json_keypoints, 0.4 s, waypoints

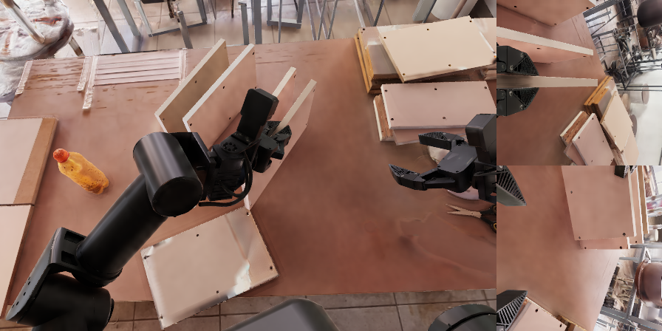R 368 -437 191, 73 32 -60, 40 -92 -1, 103. L 490 -192 241, 50 -62 -61, -79 -62 -2, 15. Camera 137 -37 871, 42 -8 -90, -32 -95 -6
{"right": {"points": [280.6, -475.6, 263.2, 343.5, -380.3, 191.5, 392.9, -493.0, 190.5]}, "left": {"points": [430.5, -118.2, 313.6, 476.6, -203.1, 240.2, 504.3, -181.4, 241.0]}}

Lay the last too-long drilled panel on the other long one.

{"left": {"points": [351.2, 5.4, 316.9, 397.8, -78.6, 244.4, 415.0, -68.5, 246.5]}}
